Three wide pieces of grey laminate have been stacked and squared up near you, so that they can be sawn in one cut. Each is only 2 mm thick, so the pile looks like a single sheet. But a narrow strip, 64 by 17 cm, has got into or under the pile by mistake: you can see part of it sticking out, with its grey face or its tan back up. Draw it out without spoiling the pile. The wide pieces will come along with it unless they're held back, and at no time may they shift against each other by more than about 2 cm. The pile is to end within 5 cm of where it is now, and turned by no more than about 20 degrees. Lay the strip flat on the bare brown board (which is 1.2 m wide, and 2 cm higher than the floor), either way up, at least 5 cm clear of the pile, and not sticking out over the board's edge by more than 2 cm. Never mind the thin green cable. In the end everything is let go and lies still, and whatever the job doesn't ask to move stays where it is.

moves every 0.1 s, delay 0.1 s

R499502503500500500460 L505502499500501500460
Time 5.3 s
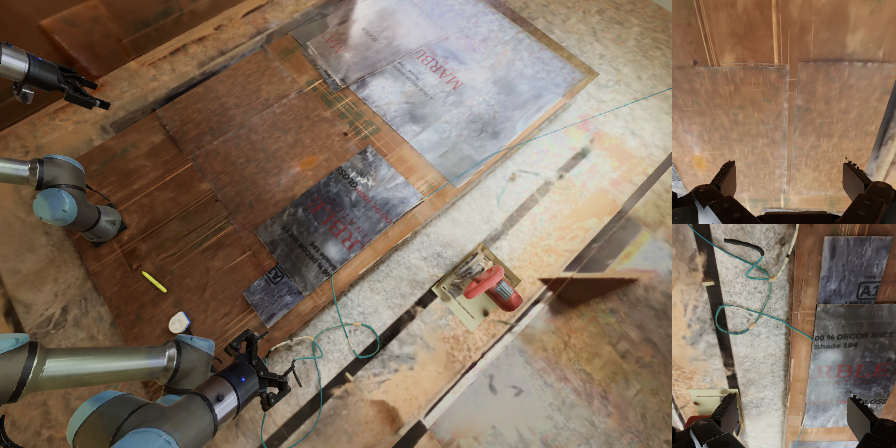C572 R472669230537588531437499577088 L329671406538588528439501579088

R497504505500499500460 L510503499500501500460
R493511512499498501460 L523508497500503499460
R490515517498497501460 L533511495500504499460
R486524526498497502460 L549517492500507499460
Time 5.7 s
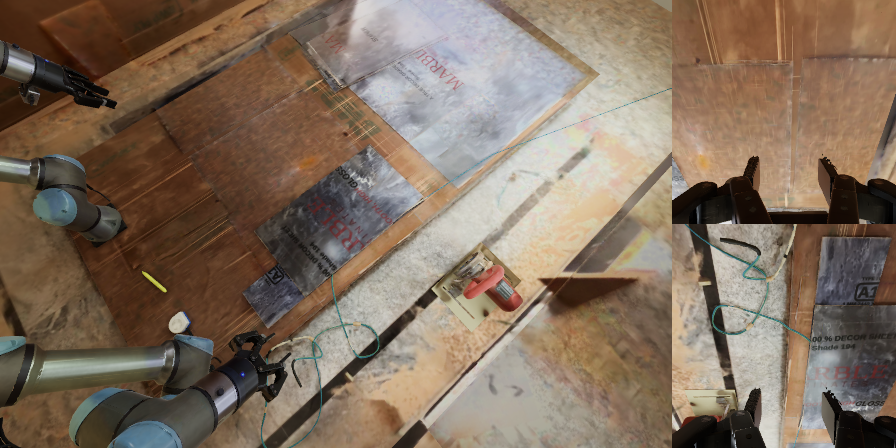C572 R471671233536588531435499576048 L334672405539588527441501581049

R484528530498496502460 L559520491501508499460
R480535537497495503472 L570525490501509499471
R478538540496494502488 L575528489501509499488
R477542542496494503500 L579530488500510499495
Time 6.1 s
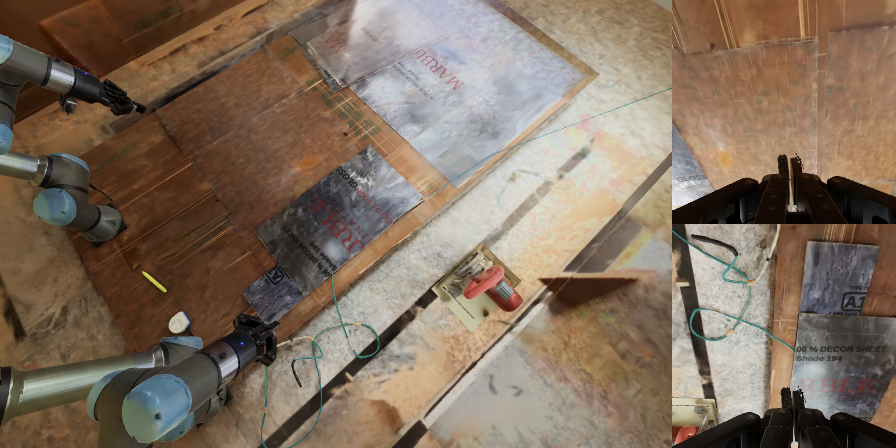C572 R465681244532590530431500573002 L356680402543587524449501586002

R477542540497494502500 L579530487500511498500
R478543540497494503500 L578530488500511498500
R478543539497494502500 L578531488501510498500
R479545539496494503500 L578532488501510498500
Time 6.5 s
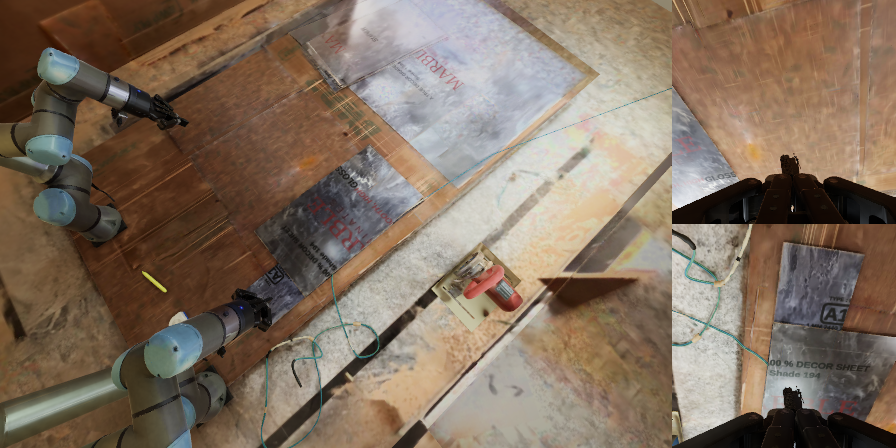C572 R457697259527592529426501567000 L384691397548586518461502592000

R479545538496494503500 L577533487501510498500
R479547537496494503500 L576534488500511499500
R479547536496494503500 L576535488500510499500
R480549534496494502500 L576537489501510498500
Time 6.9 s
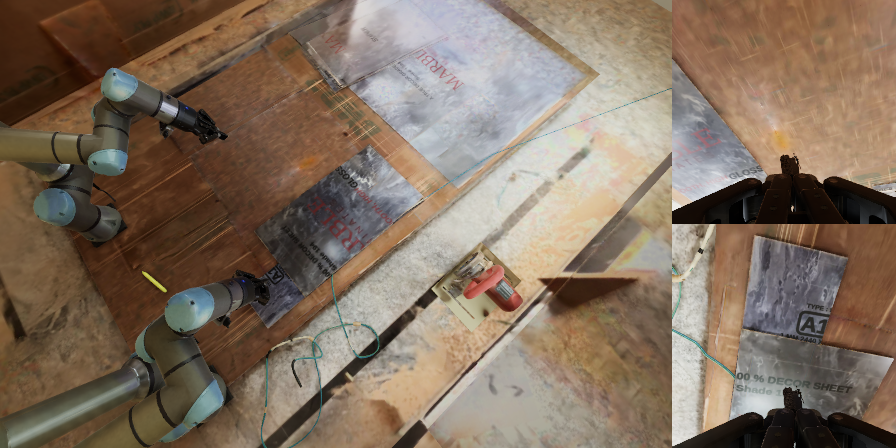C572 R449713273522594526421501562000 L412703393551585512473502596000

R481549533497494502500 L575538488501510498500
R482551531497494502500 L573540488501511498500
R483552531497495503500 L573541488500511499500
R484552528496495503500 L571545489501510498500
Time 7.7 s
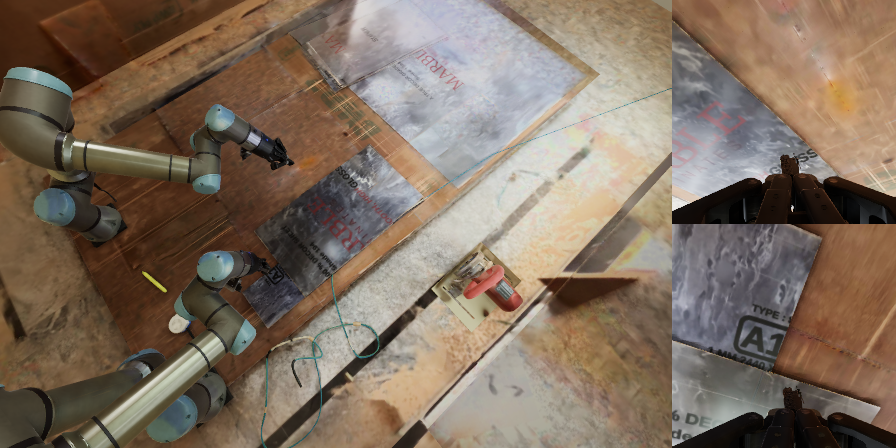C572 R438749294513597521413500550000 L465734384557582500499501600000

R493533511498496502500 L556550491500509499500
R496525508 L545545493501508498500
R496522506498498501500 L538540493501507499500
R497514503 L528533495500505499500
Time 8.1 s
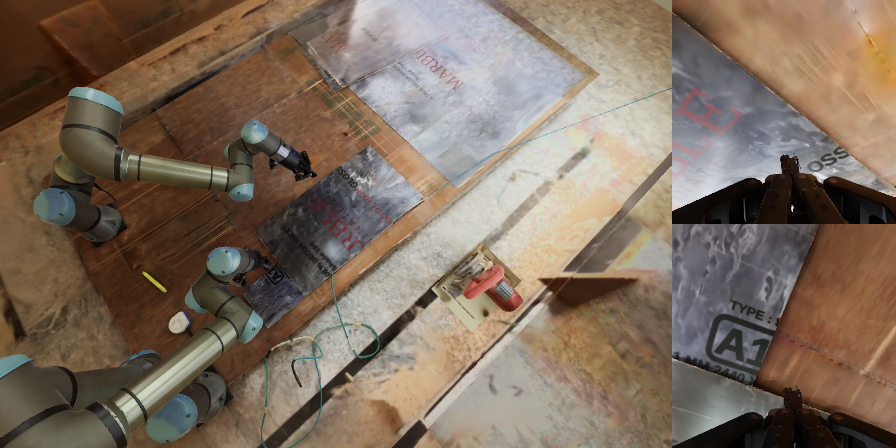C572 R436760298510598519411500547000 L484752381558582494510500599000

R498510503 L523528496500504499500
R499504501 L514520498500503499500
R499503500 L509513499
L504506499
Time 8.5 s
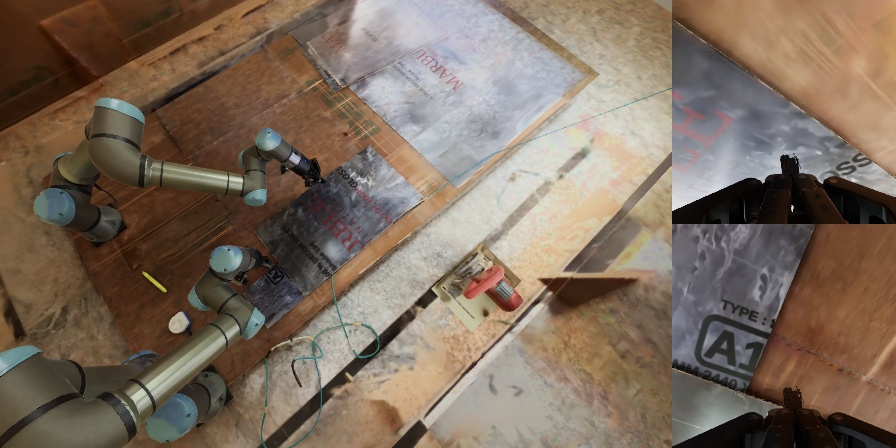C572 R435763299509598518411500546000 L491761380558581491515500599000

L502503500
hold
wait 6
R500501500 L500505500
R501503499 L500509500
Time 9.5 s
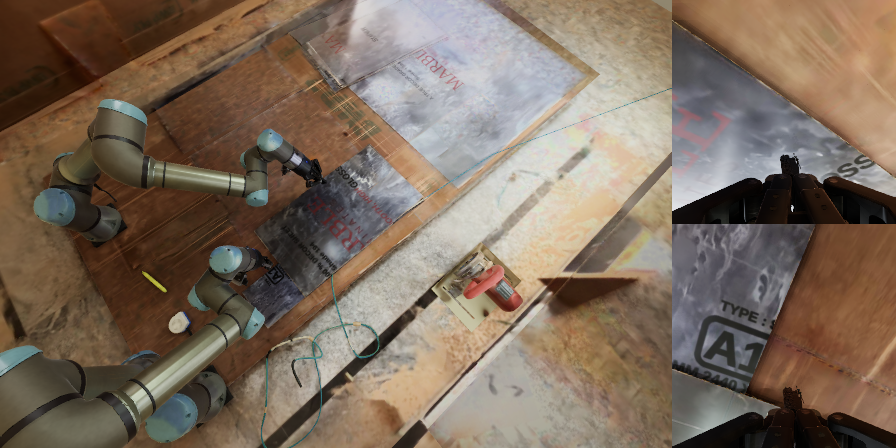C572 R435763298509598518411500546000 L492762380558581491515500599000

R501507498 L500515500
R502509497 L500517499
R503511497 L500515499
R503510497 L500511500
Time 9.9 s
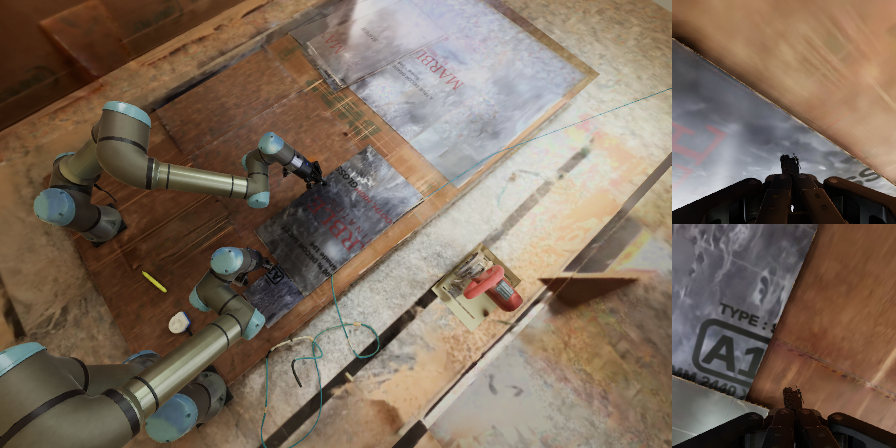C572 R435766298509598518411500546000 L492767380558581491515500599000

R503510497 L499507500
R502508497 L500506500
R503507497 L500505500
R502505497 L500506500
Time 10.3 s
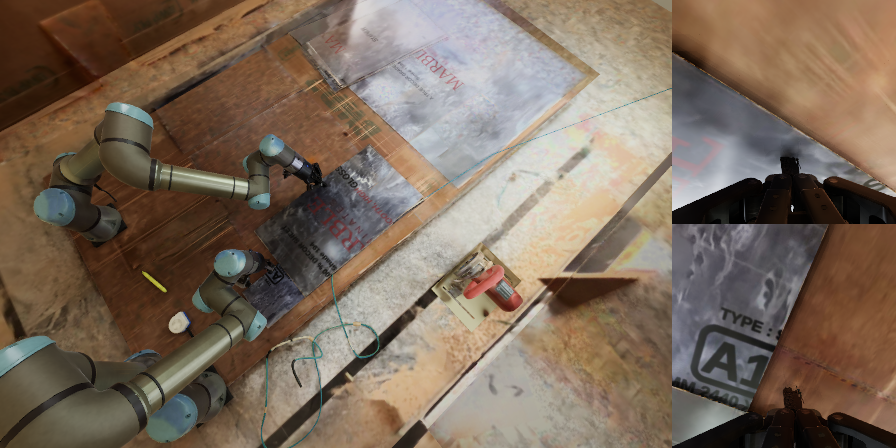C572 R436769297509598518411500546000 L492769380558581491515500599000

R502503498 L499507500
R501502499 L498508500
L498508500
L497508500
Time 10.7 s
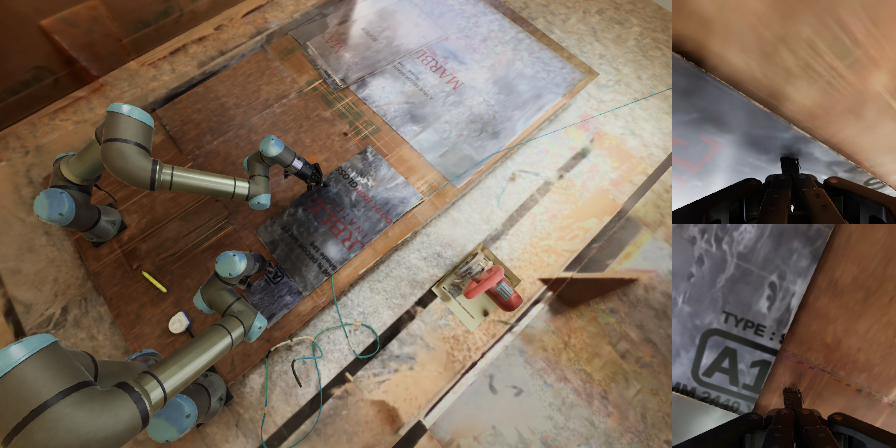C572 R436770296509598518411500546000 L493769380559580491515500599000

L497508500
L497508500
L497508500
L497508500
L497508500
L497508500
L497508500
L497508500
L497508500
L497508500
L497508500
R501502499 L497508500
R502504498 L497508500
R504504496 L497508500
R505502495 L497508500
R505500493 L497508500
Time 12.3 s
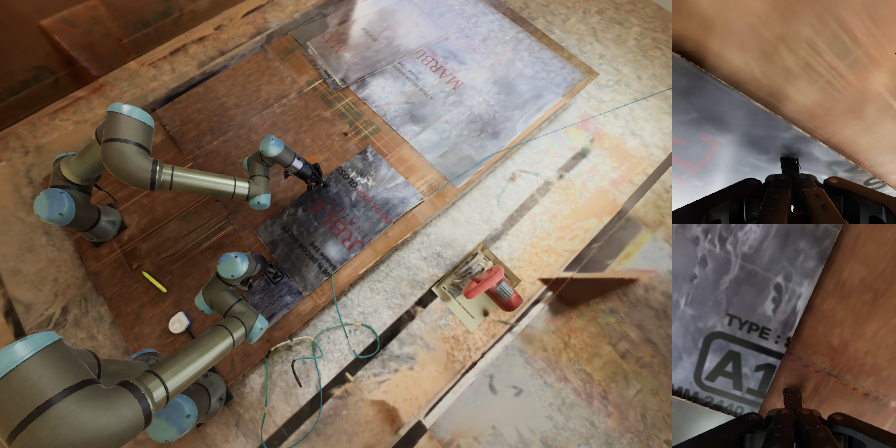C572 R437772295509598518411500546000 L493769380559580491515500599000

R505499493 L497508500
R510499488 L497508500
R515499483 L497508500
R520499476 L497508500
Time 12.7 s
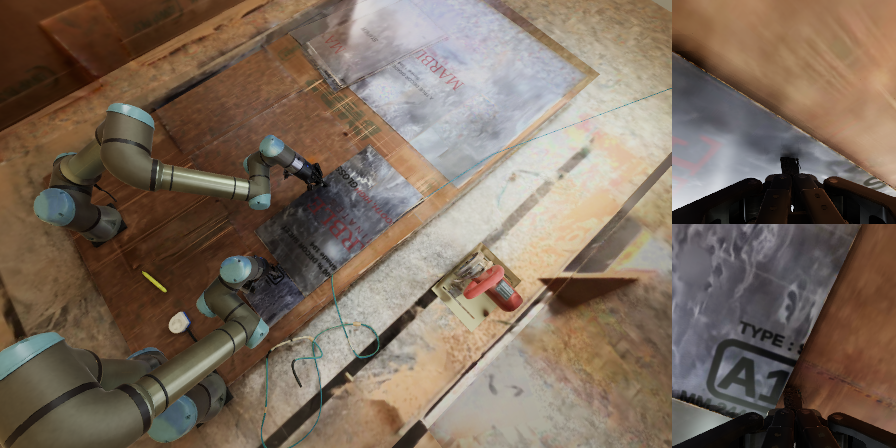C572 R441772291509598519411500546000 L493769380559580491515500599000

R500500500 L497508500
R500500500 L497508500
R488500515 L497508500
R497500506 L497508500
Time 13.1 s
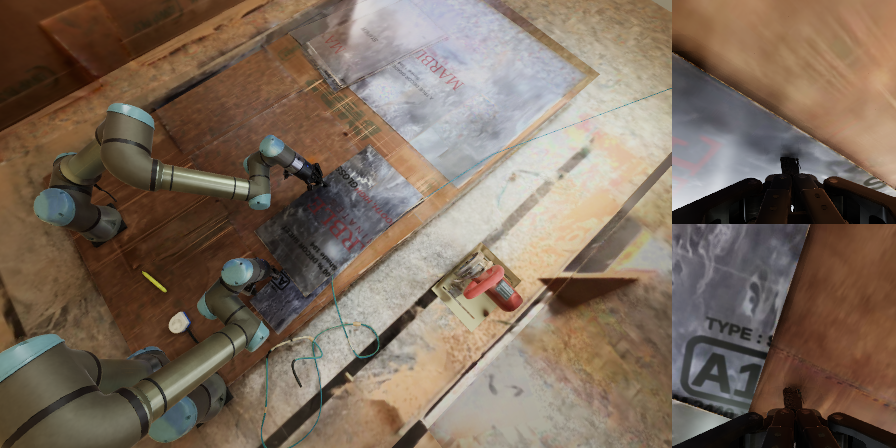C572 R440772291509598518411500546000 L493769380559580491515500599000

R498499504 L497508500
L497508500
L497508500
L497508500
L497508500
R503500497 L497507500
R506500493 L497506500
R508500490 L497506500
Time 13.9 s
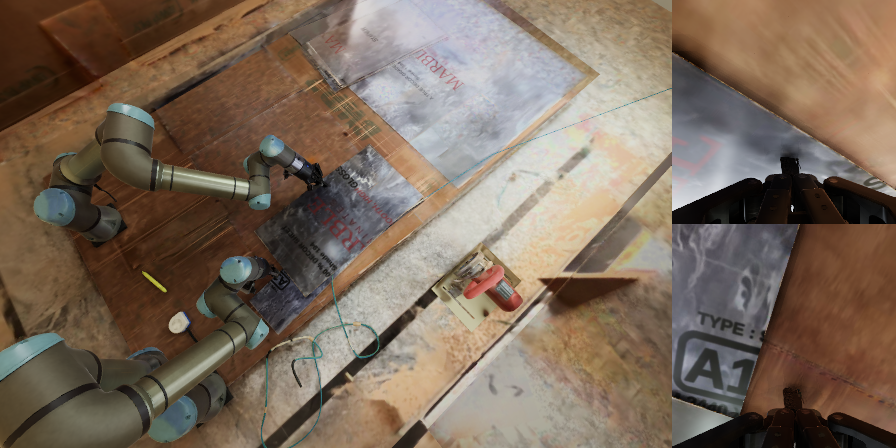C572 R440772292509598518411500546000 L493769380559580491515500599000

R507499491 L497506500
R506499492 L497507500
R505499493 L497507500
R504499495 L497506500
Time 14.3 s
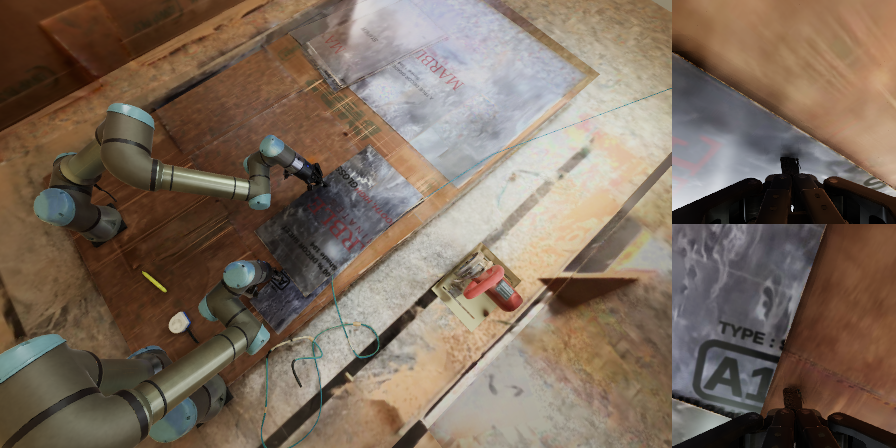C572 R443772288509598518411500546000 L493769380559580491515500599000

R504499496 L497506500
R504499496 L497507500
R504500495 L497506500
R503500496 L497506500
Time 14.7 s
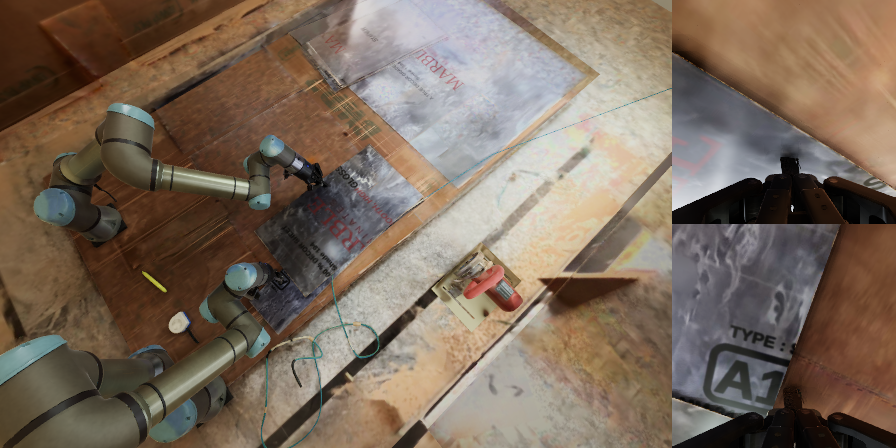C572 R444772287509598518411500546000 L493769380559580491515500599000

R503500496 L497506500
R502499497 L497507500
R501499498 L497506500
L497506500
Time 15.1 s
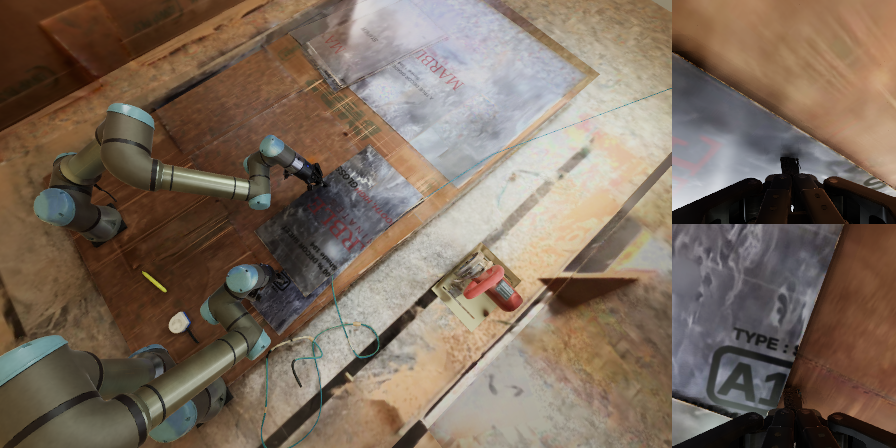C572 R445772286509598518411500546000 L493769380559580491515500599000

L497506500
L497506500
L497507500
L497506500
L497506500
L497506500
L497506500
L497507500
L497506500
L497506500
R501500499 L497506500
R502501498 L497506500
R505501495 L497506500
R507501492 L497507500
R510501488 L497507500
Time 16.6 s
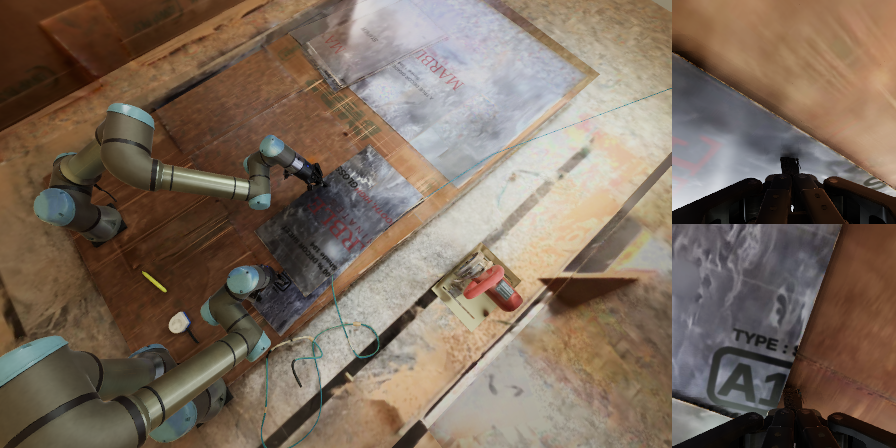C572 R446772284509598518411500546000 L493769380559580491515500599000

R511500486 L497506500
R514500483 L497506500
R515500481 L497506500
R516500480 L497506500
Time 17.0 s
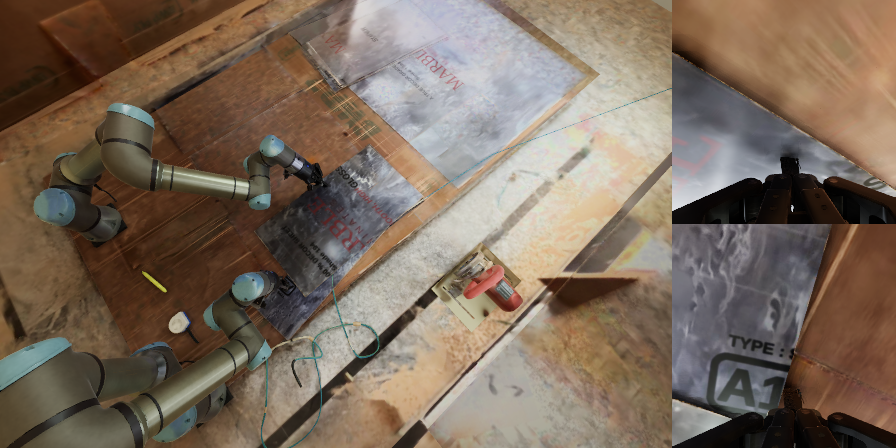C572 R450772280509598518411500546000 L493769380559580491515500599000

R516500480 L497506500
R517500480 L497506500
R517500479 L497506500
R516500479 L497506500
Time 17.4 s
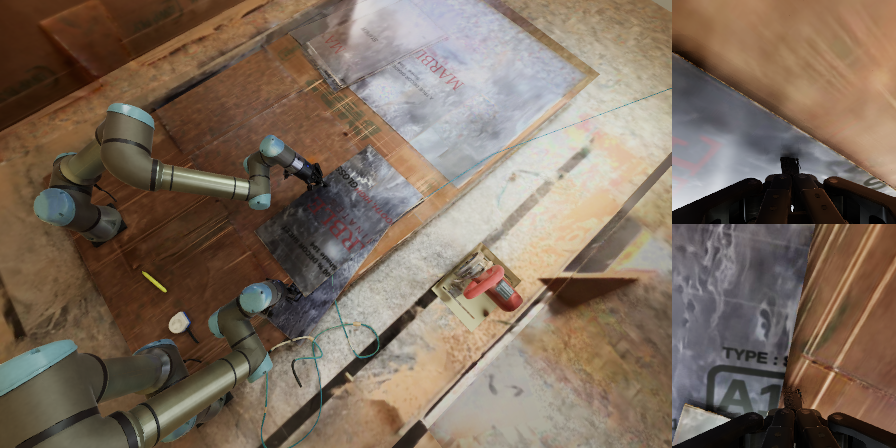C572 R456772272509598518411500546000 L493769380559580491515500599000

R516500479 L497506500
R516501480 L497506500
R517501480 L497506500
R516501480 L497506500
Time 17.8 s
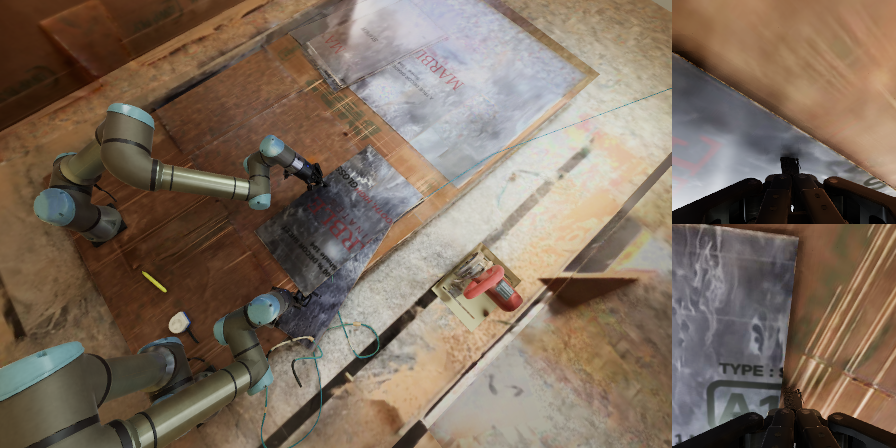C572 R462772265509598518411500546000 L493769380559580491515500599000

R517500480 L497506500
R516500480 L497506500
R515500481 L497506500
R511500485 L497506500
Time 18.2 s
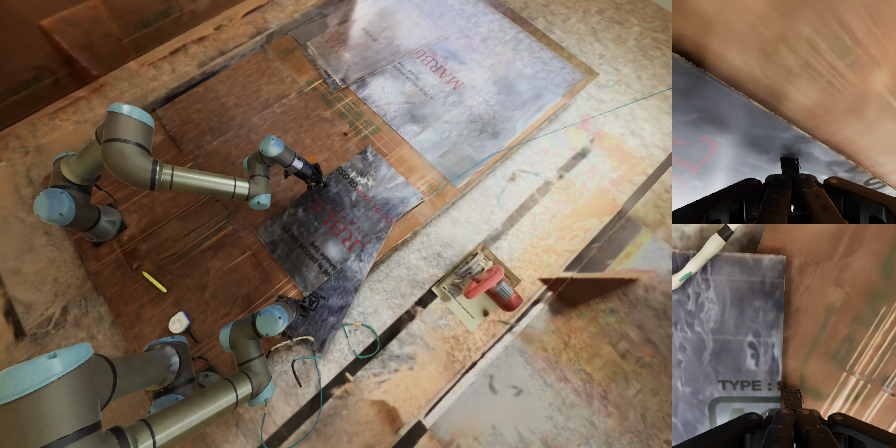C572 R468772257509598518411500546000 L493769380559580491515500599000

R508500490 L497506500
R504500496 L497506500
R502500499 L497506500
L497506500
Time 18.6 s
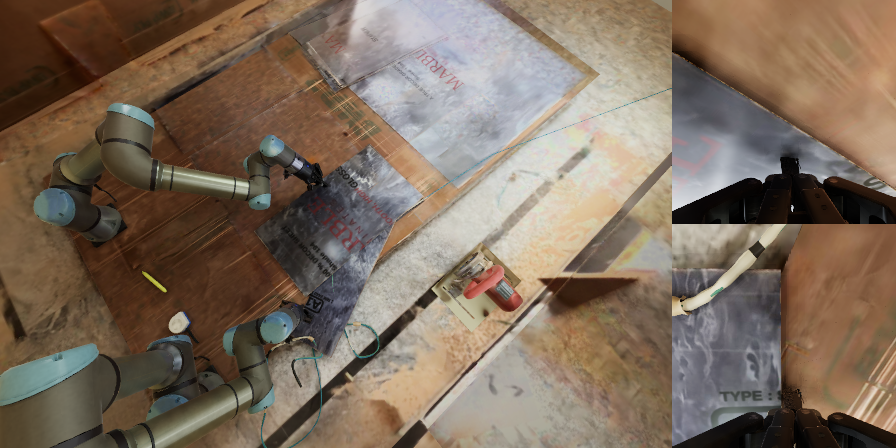C572 R470772254509598518411500546000 L493769380559580491515500599000

L497506500
L497506500
L497507500
L497506500
L497506500
L497506500
L497506500
L497506500
L497506500
L497506500
R500495500 L497506500
R500490500 L497506500
R507477502500500501500 L497507500
R514468504501499503500 L497507500
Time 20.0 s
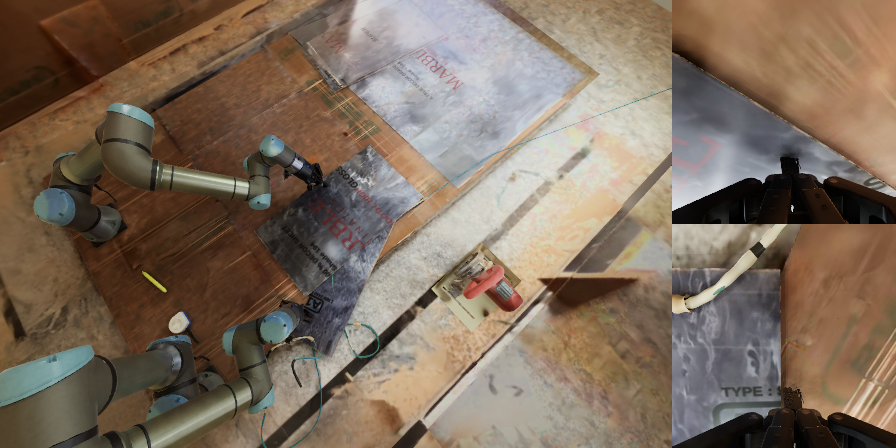C572 R471770254509598518411500546000 L493769380559580491515500599000

R531461508503499509500 L497506500
R543462510505499515500 L497506500
R556469512508498524500 L497506500
R559476513510497529500 L497506500
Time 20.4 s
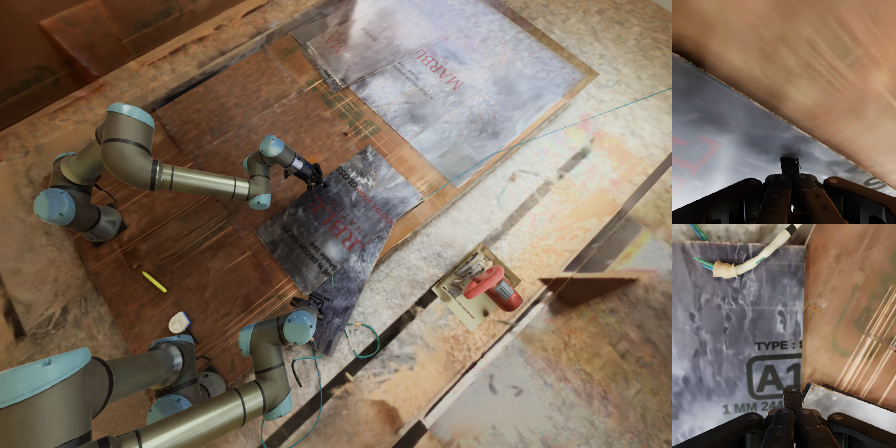C572 R482756257495597522412485544000 L493769380559580491515500599000

R561485514511497533500 L497506500
R560489515511497534500 L497506500
R561498516511497535500 L497506500
R561502517511497534500 L497506500
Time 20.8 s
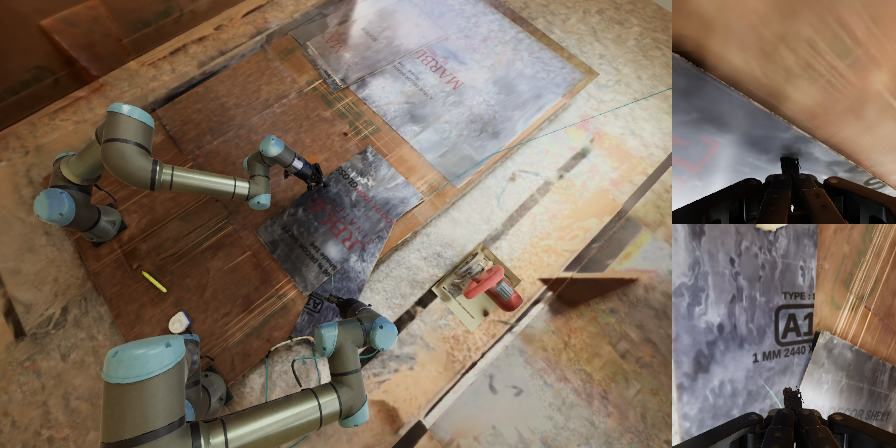C572 R504751262456583534425445536000 L493769380559580491515500599000

R559511518510498531500 L497506500
R556516517509498528500 L497506500
R546523515507498521500 L497506500
R538526512505499515500 L497506500
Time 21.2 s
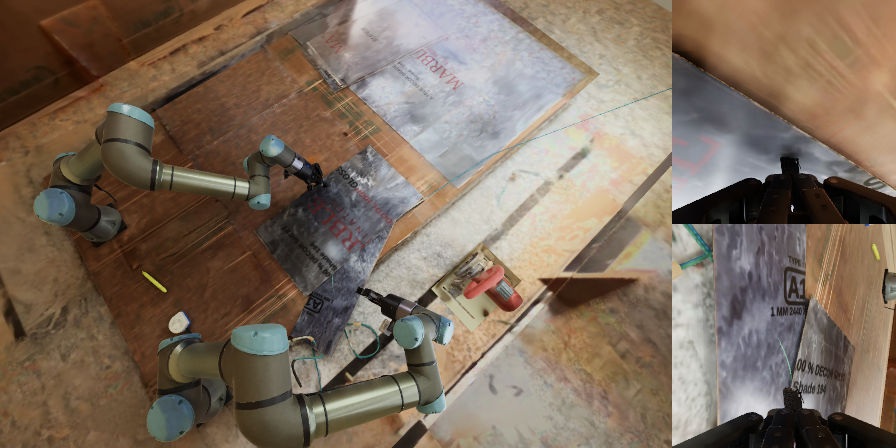C572 R527755269426552541453415524000 L493769380559580491515500599000

R524527508503500508500 L497506500
R516526506501500505500 L497506500
R506519503 L497506500
R503514501 L497506500
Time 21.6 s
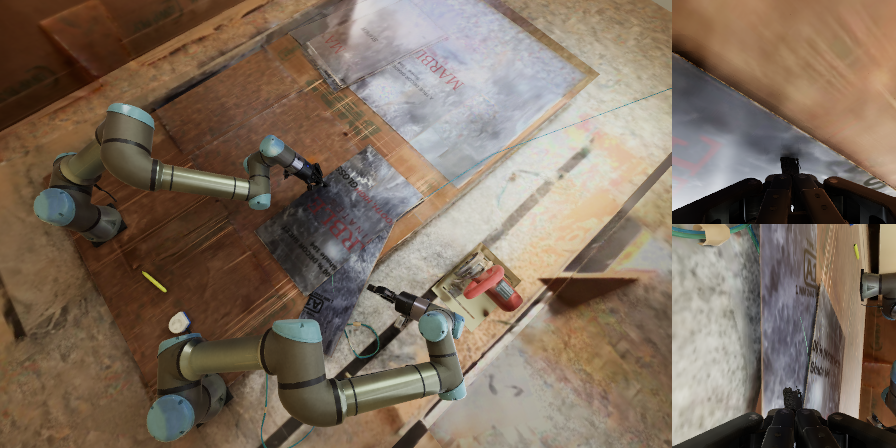C572 R534763272422546542460411522000 L493769380559580491515500599000

R500507500 L497506500
R500504500 L497506500
L497506500
L497506500
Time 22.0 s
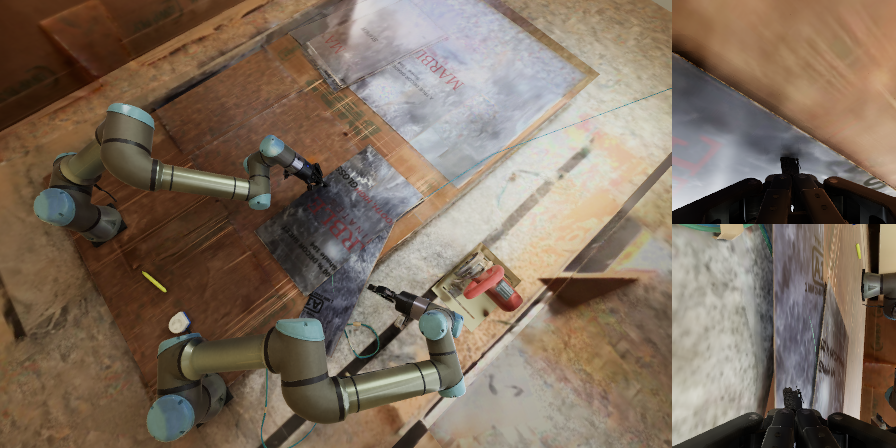C572 R534766272421545542460411522000 L493769380559580491515500599000

L497506500
L497506500
L497506500
L497506500
L497506500
L497506500
L497507500
L497506500
L497506500
R500503500500500500526 L497506500
R500506501501500500526 L497506500
R498512502501500500524 L497506500
R496515503501499500511 L497506500
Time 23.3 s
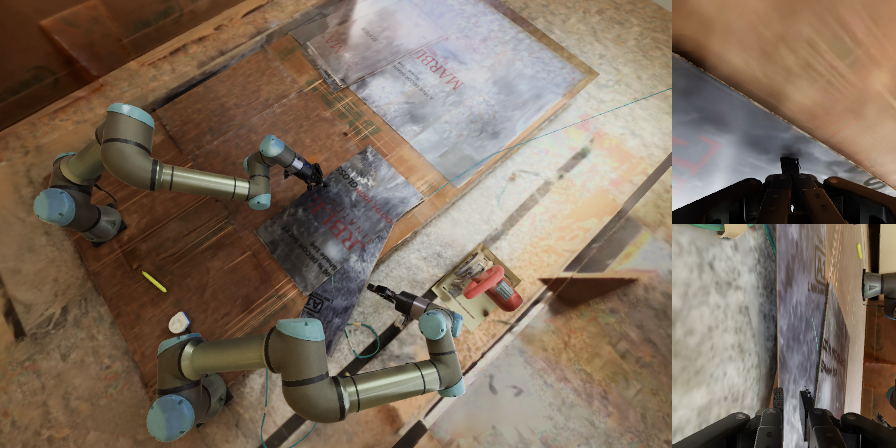C572 R534767272421545542460411522021 L493769380559580491515500599000

R492514505 L497506500
R489511507 L497506500
R486506507 L497506500
R487500508 L497507500
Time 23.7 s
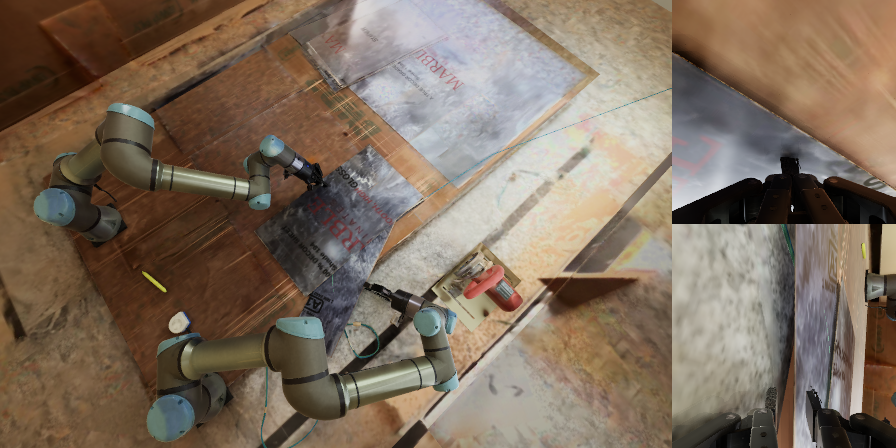C572 R531773274421545542461410521026 L493769380559580491515500599000

R489498506 L497506500
R490498506 L497506500
R494498503 L497506500
R496497503 L497506500
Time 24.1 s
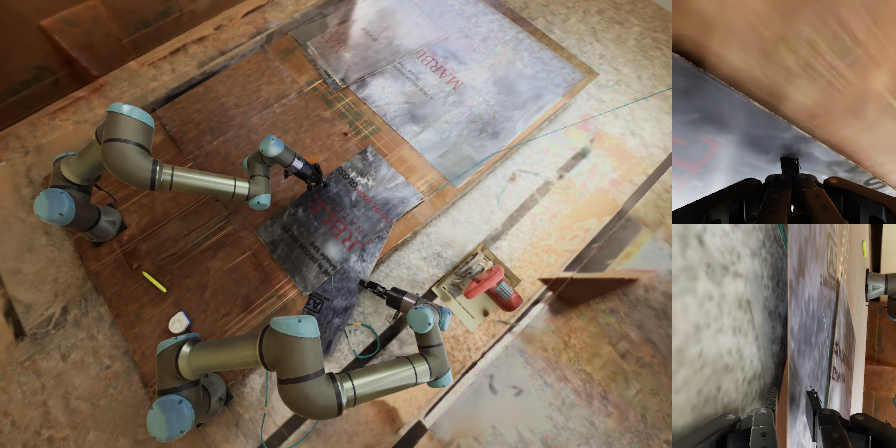C572 R527773276421545542461410521026 L493769380559580491515500599000

R499497501 L497506500
R499497501 L497506500
R500498500 L497506500
L497506500
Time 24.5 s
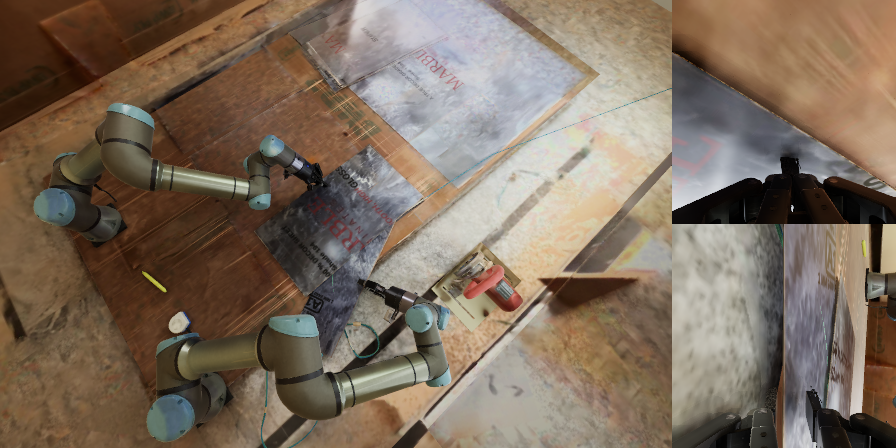C572 R527773277421545542461411521026 L493769380559580491515500599000

R500498500 L497506500
L497506500
L497507500
L497506500
L497506500
L497506500
L497506500
L497506500
L497507500
R500500500500500500474 L497506500
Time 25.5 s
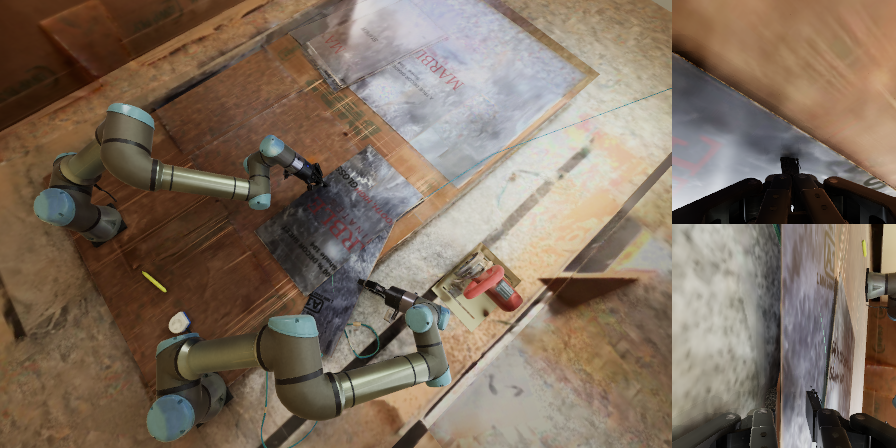C572 R527772277421545542460411521026 L493769380559580491515500599000

R499501501500500500474 L497506500
R499501501500500500476 L497506500
R499502501500500500486 L497506500
R500502500500500500486 L497506500
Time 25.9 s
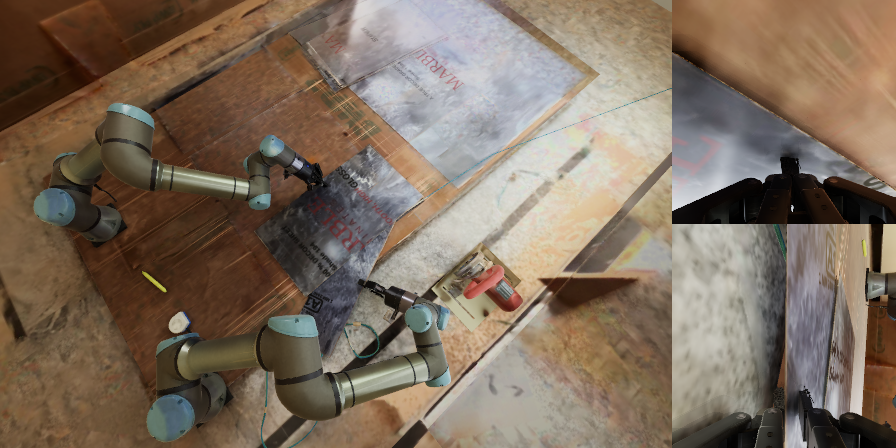C572 R526772277421545542460411521014 L493769380559580491515500599000

R500502500500500500486 L497506500
R500501499 L497506500
R499501497 L497506500
R499501492 L497506500
R499501487 L497506500
R500501479 L497506500
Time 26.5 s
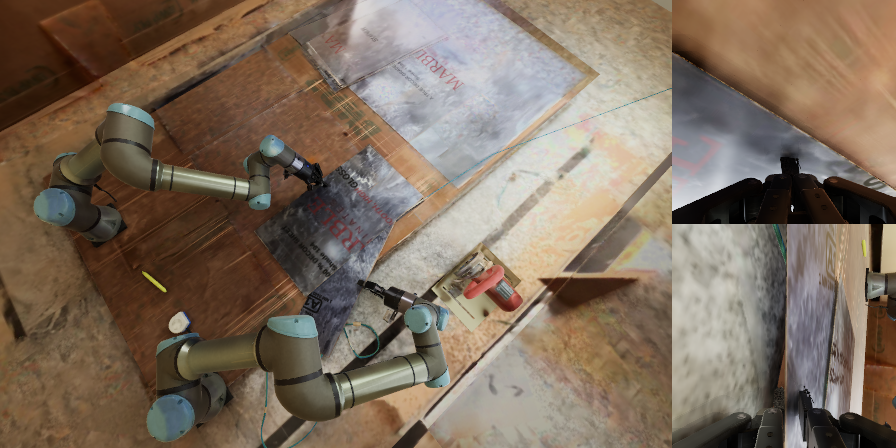C572 R526773275421545542461410521014 L493769380559580491515500599000

R500501476 L497506500
R499501471500501500490 L497506500
R498501470 L497506500
R497501468500502500490 L497507500
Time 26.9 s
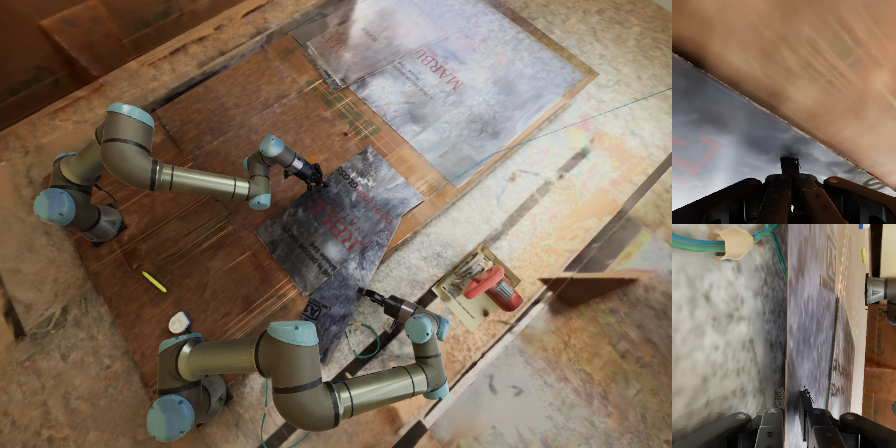C572 R525773268421544543461410521014 L493769380559580491515500599000

R497501469500502499490 L497507501
R496501468500503499490 L497506501
R496500469 L497506501
R495500469499502500490 L497506501
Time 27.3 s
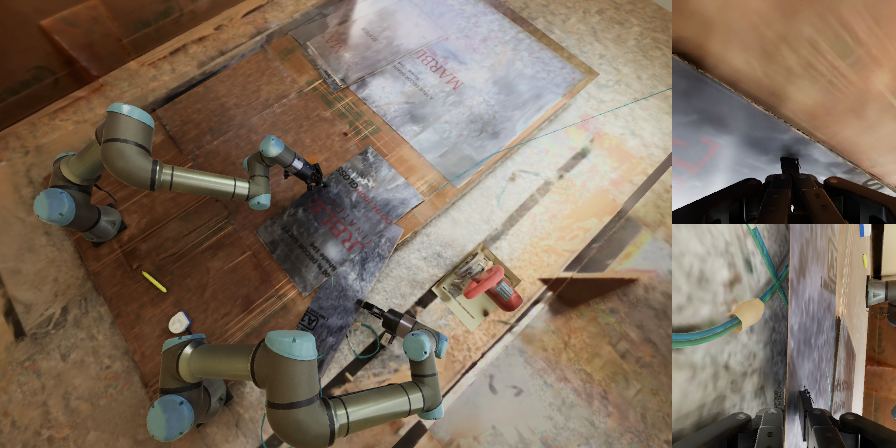C572 R524773257423545545461411522014 L493769379559580491515500599000

R494501470499503500490 L497506501
R492501470500504500490 L497506501
R491501470500504500490 L497506501
R489500470500504500490 L497506501
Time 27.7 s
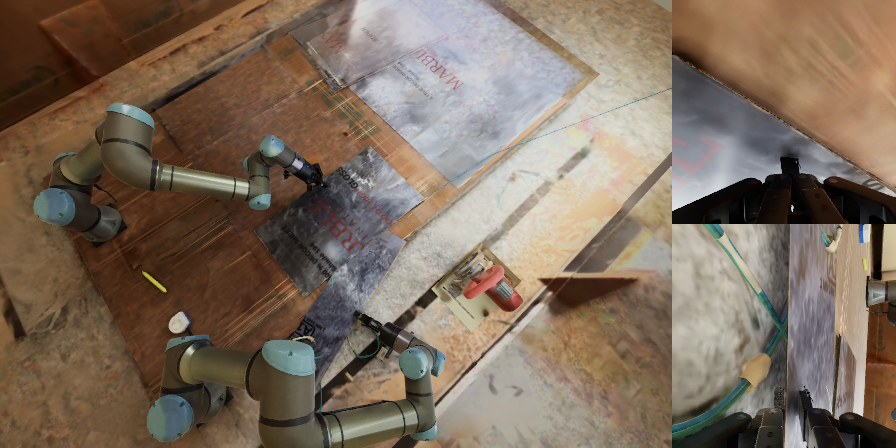C572 R521773246425545548462411524014 L493769379559580491515500599000

R488500471500504500490 L497506501
R486500472500505500490 L497506501
R485500474500505500490 L497506501
R484500474500506500490 L497507501
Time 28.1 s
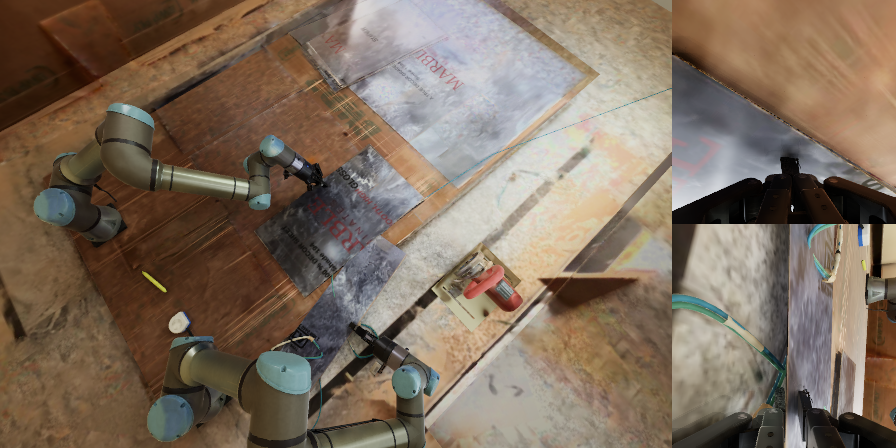C572 R516773237427545552463411526013 L493769379559580491515500599000

R483501475500506500490 L497507501
R482501476500506500490 L498507501
R481500477500506500490 L498506501
R480500477500506500490 L498506501
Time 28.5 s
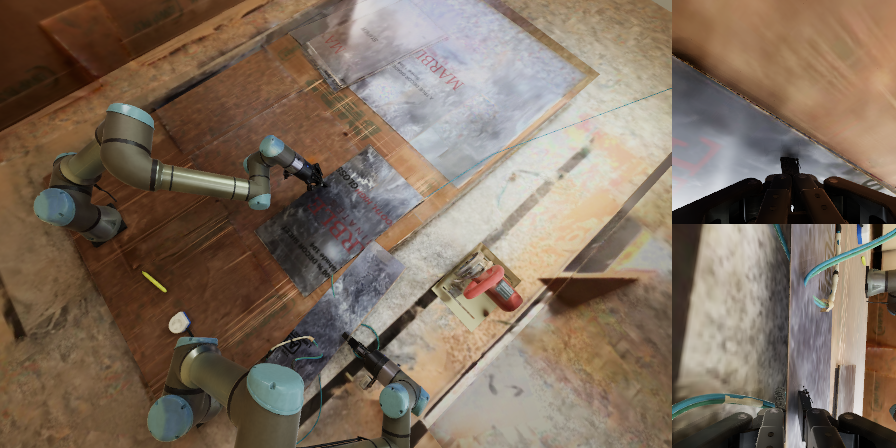C572 R510772228431545558466411528013 L493769379559580491515500599000

R480500478500507500490 L497506501
R481501480499506500490 L497506501
R482501482499506500490 L497506501
R487501487500504500490 L497506501
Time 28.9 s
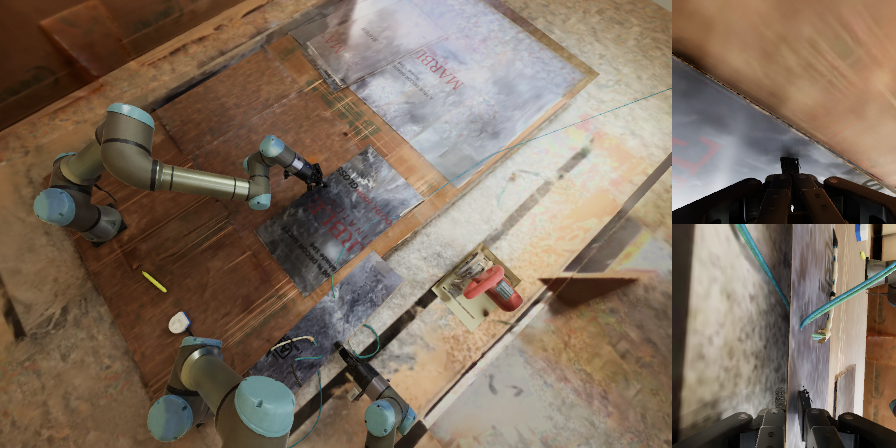C572 R502772220437545563468411532012 L493769379559580491515500599000

R491500491 L497506501
R497500496 L497506501
R498500498 L497506501
L497506501
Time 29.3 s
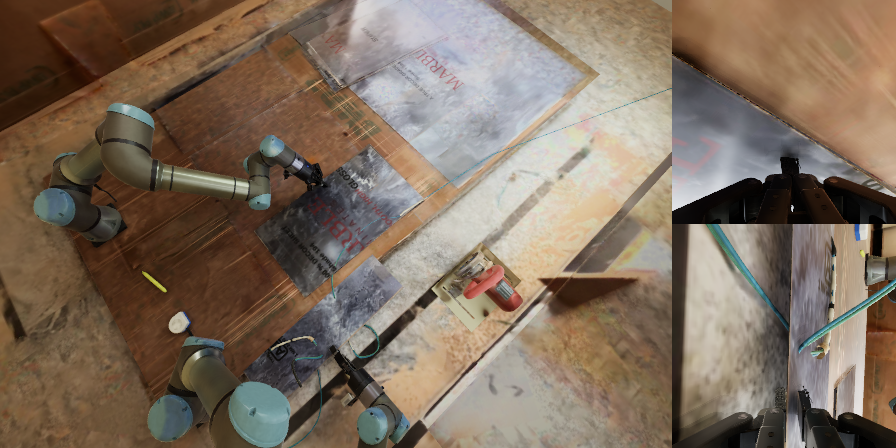C572 R499772218438545565469410532012 L493769379559580491515500599000

L497506501
L497506501
L497506501
L497506501
L497506501
L497506501
L497506501
L497506501
L497506501
L497506501
R500498500 L497501501
R500495500 L497496501
R499488501 L494482502
R499482502 L493468502
R498479503 L485449505
